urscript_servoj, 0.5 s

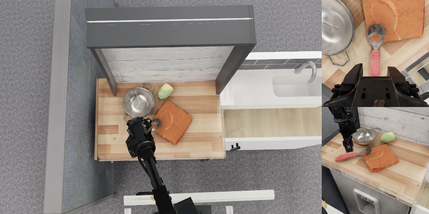R joints 22 5 32 -1 50 66, 259 102 63, 1 0 -100, -70 -72 -1, 43. Camera 144 48 996, 21 0 -98, -3 -100 0
servoj([0.3897, 0.0948, 0.5525, -0.0109, 0.8739, 1.1520])
rq_move(57)

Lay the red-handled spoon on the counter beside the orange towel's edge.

servoj([0.4040, 0.1038, 0.5519, -0.0131, 0.8718, 1.1602])
rq_move(59)
